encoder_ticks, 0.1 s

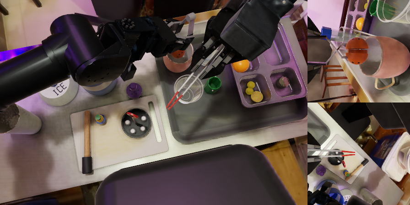R joints 113 -119 -133 -136 -31 32 86, 295 -105 389, -24 50 -83, 75 64 17, 15. L joints -70 29 -82 -102 -102 -35 -4, 454 -126 217, 26 -78 -57, 93 37 -9, 46. Camera 152 15 821, 22 -4 -98, -20 -98 0
3339,695,535,503,1692,2415,3029,15,1256,2376,1114,892,887,1644,1998,46

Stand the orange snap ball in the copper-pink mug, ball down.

3339,695,535,503,1692,2415,3029,7,1249,2364,1107,900,877,1640,1997,44
